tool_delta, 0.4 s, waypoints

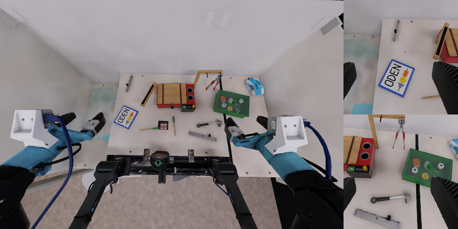R 269 359 82, 1 64 77, 100 -7 5, 94. L -305 362 97, 2 63 78, 100 -2 -1, 94. Camera 691, 1 96 28, 100 -1 0

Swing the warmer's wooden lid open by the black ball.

R477498525501488504500 L496523529495493501500
